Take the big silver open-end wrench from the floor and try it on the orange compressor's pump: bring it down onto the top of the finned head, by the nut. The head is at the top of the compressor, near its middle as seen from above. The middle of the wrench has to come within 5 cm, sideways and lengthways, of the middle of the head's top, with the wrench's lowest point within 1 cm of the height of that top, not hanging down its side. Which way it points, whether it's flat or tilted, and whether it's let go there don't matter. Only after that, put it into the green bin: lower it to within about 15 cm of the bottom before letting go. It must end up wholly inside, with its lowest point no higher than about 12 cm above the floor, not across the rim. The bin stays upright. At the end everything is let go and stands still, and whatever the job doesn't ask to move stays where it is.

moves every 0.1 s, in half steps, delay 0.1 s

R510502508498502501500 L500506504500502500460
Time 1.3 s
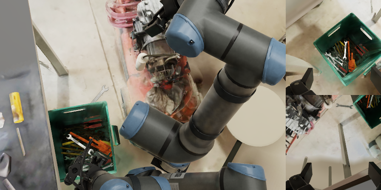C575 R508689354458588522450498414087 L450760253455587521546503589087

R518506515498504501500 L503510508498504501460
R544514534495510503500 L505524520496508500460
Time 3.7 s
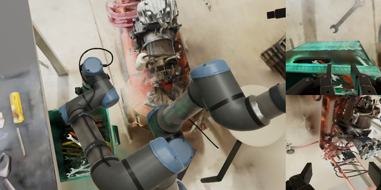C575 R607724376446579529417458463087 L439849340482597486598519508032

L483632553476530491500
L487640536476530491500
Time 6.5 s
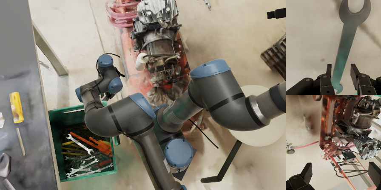C575 R607724376446579529417458463087 L447924357490593464586490450032

L498496501
L498496501
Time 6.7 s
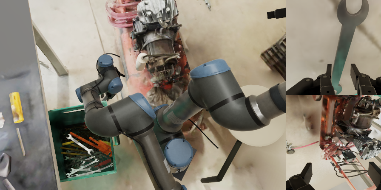C575 R607724376446579529417458463087 L447924357490593464586490450032

L498496501
L498496501
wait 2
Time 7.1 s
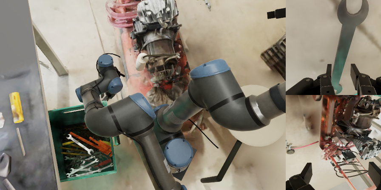C575 R607724376446579529417458463087 L447924357490593464586490450032

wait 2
L500502500
L501504502
L501506502
L503506501
L503508501
L503510501500498500500
L503510501
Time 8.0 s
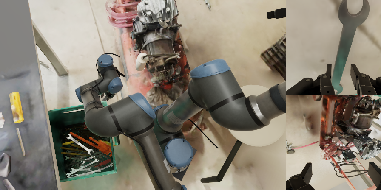C575 R607724376446579529417458463087 L447924357490593465586490450032

L502508499
L500508500
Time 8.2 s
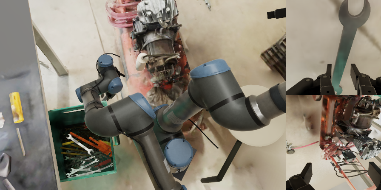C575 R607724376446579529417458463087 L447925357490593465587490451032

L500510500
L502510499
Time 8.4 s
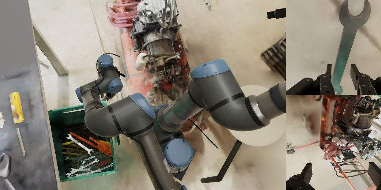C575 R607724376446579529417458463087 L447925357490593465587490451032

L502508499
L502508499
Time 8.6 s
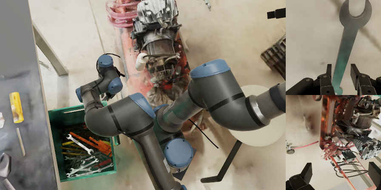C575 R607724376446579529417458463087 L447926357490593465587490451032

L502510499
L502510499
L500508500
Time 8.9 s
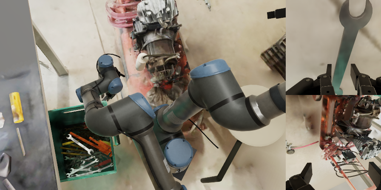C575 R607724376446579529417458463087 L447926357490593465587490451032

L500508500
L500508500
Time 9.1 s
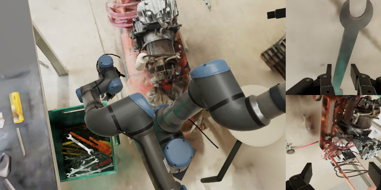C575 R607724376446579529417458463087 L447927357490593465587490451032

L500500500
L500500500
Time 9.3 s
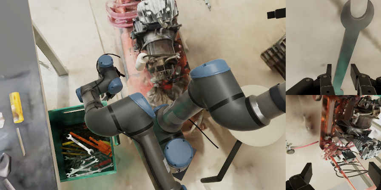C575 R607724376446579529417458463087 L447927358490593465587491451032

hold
L498498501
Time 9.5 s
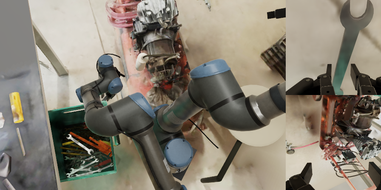C575 R607724376446579529417458463087 L447927358490593465587490451032

hold
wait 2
L501500502500500500468
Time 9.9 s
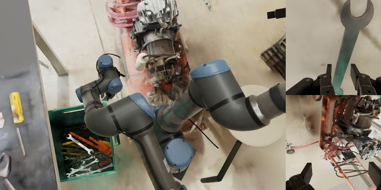C575 R607724376446579529417458463087 L447926357491593465587490451032

L501500502500500500468
L501500502500500500471
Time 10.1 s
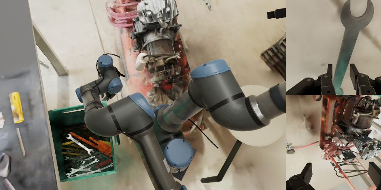C575 R607724376446579529417458463087 L447926358491593465587490451025

L500500500500500500480
L500500500500500500480
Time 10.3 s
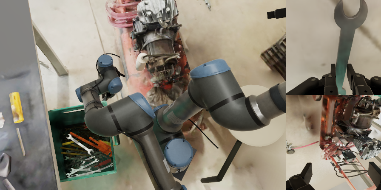C575 R607724376446579529417458463087 L447926358491593465587490451020

L500500500500500500480
hold
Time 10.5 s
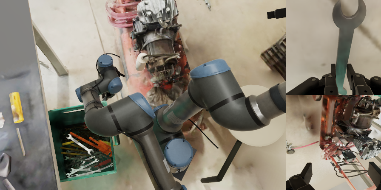C575 R607724376446579529417458463087 L447926358491593465587490451020

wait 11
L494492499
L487482498502502499490
L475460497501506497490
L467444497501510494490
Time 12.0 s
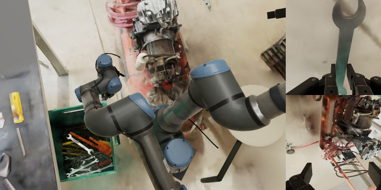C575 R607724376446579529417458463087 L446924358491593465586490450020

L461412498501516494490
L460390499503522493490
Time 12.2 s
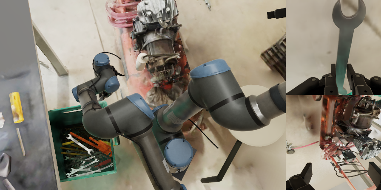C575 R607724376446579529417458463087 L443919358491593466584489447019

L467366504503528493490
L479358508503532493490
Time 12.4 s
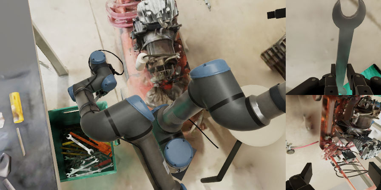C575 R607724376446579529417458463087 L439908358490594467580488441019

L494354513503534498490
L502354515504534500490
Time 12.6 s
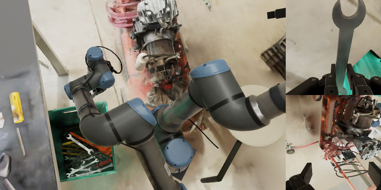C575 R607724376446579529417458463087 L437895359489595469573487433019

L512356516504534500490
L517356516504534500490
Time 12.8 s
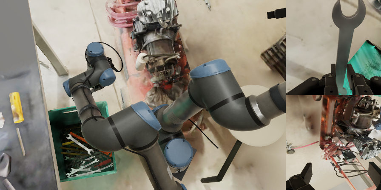C575 R607724376446579529417458463087 L438882360486595472566488425019

L519354516504536500490
L519356516504536500490
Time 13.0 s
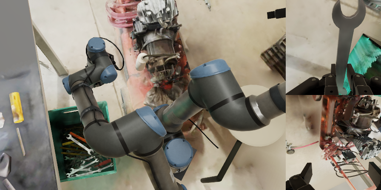C575 R607724376446579529417458463087 L439869362483595475557489419019

L519356516504536500490
L519354519506534501490
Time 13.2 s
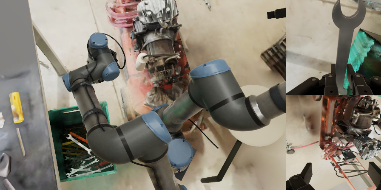C575 R607724376446579529417458463087 L441856363481596478547490412019

L518352517506534501490
L516352518506536501490
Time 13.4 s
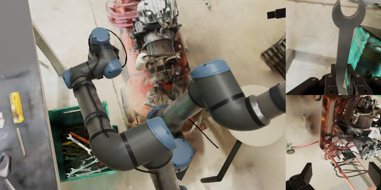C575 R607724376446579529417458463087 L443843365479596482537491408019

L515354517506536501490
L515354517506536501490
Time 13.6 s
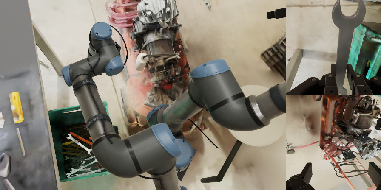C575 R607724376446579529417458463087 L444830366477596486527493404019

L517354516506534501490
L519354516507536500490
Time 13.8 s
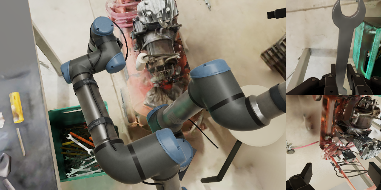C575 R607724376446579529417458463087 L446816368475596491516495401019

L528354518507536500490
L534356517507536500490
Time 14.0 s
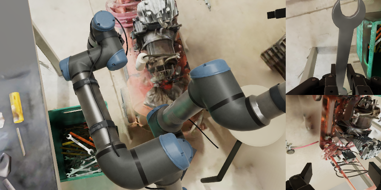C575 R607724376446579529417458463087 L448803369474597496505497400019

L546360521506534501490
L551364522507534500490
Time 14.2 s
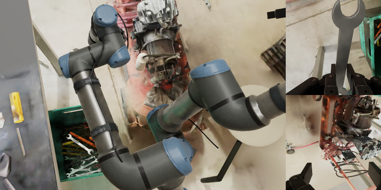C575 R607724376446579529417458463087 L451790371474597500494499400019

L563370527507534500490
L571374527507534500490
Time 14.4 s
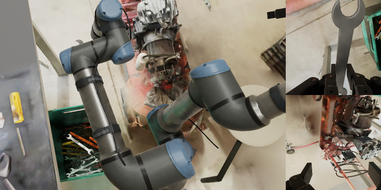C575 R607724376446579529417458463087 L456778373474596505483501401019

L586382529506532501490
L592388530508530502490
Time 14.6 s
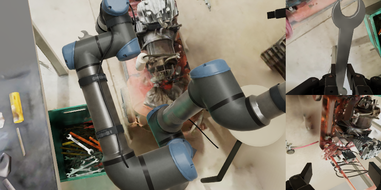C575 R607724376446579529417458463087 L463767375475596510473503404019

L602406536508530502490
L607412540508530502490
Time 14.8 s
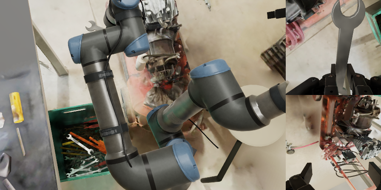C575 R607724376446579529417458463087 L471757378475596515464505407019

L616430551507530503490
L620442557508528505490
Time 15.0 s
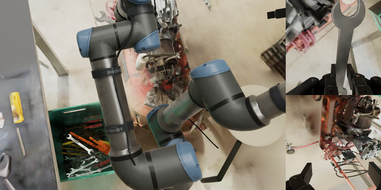C575 R607724376446579529417458463087 L481749382476595520455507411019

L618476566506528506490
L616498570505526504490
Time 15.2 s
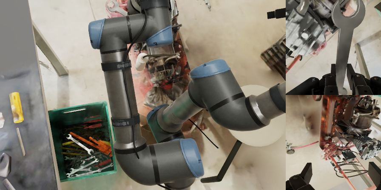C575 R607724376446579529417458463087 L492744387477594524447509416019

L597526565502522503490
L581538558499516503490
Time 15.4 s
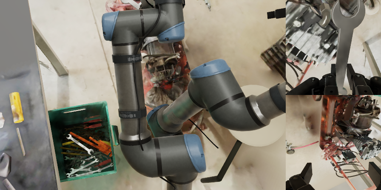C575 R607724376446579529417458463087 L502744393478594527440509420019

L556542545498512504490
L545540535497508502490
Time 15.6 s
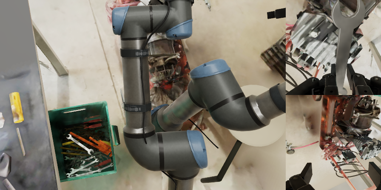C575 R607724376446579529417458463087 L509747398478593528436509423019

L527530521
L519522516500504500490
